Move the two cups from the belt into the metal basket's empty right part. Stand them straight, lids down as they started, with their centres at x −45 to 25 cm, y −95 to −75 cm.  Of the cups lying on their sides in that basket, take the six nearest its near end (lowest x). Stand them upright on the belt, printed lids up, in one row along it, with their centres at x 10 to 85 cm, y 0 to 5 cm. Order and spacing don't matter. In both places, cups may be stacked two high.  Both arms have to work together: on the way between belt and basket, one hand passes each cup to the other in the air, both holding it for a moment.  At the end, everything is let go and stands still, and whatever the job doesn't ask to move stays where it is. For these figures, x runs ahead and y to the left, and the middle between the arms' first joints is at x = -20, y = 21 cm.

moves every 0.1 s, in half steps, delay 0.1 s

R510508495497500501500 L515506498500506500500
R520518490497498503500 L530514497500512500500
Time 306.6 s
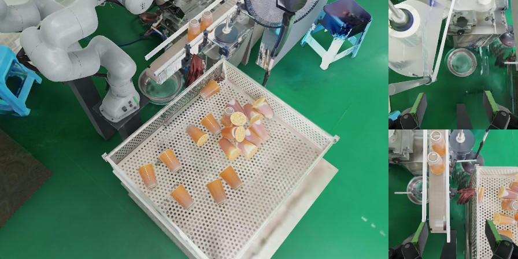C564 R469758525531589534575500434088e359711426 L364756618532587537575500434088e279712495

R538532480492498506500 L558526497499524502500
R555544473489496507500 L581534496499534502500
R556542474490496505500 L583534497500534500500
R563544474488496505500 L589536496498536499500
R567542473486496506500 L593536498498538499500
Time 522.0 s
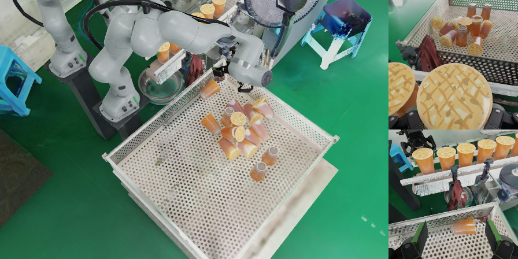C564 R521799487452554569582501557088e450706450 L450829534573553456449498414079e350693550

R504502499 L499502504
L499502504
L497502503
L497502503
hold
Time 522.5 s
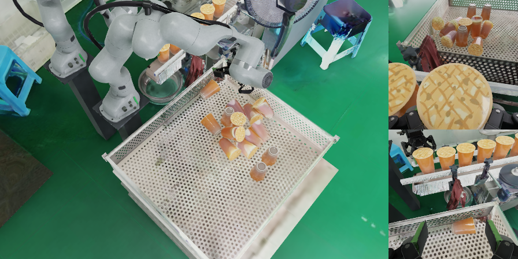C564 R522799487452553570582500557088e450707450 L450829535573552456449499414079e350693551

hold
hold
hold
hold
L496504499
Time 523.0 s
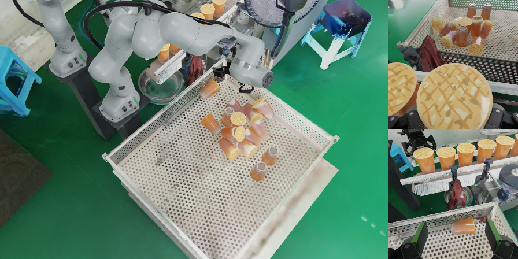C564 R522799487452553569582500557088e450707450 L450829535573552455448500414079e350693551

L496506499
L496512499
L498516499
L498520499
L499522502
L502518501
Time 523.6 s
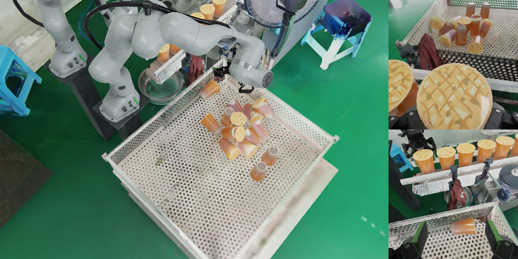C564 R522799487452553569582500557088e450707450 L449831534573552455447499415079e352694551

L506514502e516506490
L508508502e510504488
L506506500
L505506497503498503514
L503506497503498503510
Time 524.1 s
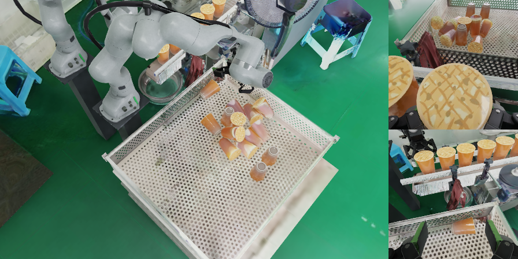C564 R522799487452553569582500557088e450707450 L449832535573551454447499415079e353695551

L503506497501498503510
L503506497501498503505
L499510496
L497510497
L495512496
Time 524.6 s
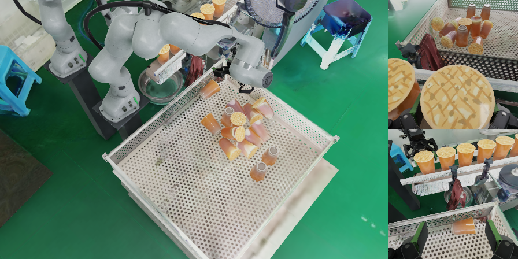C564 R522799487452553569582500557088e450707450 L450832535574550455448500415088e353695551

L495512496
L495512496
L495512496
L495512496
L495512496
L494512498
L486508506
L478502510
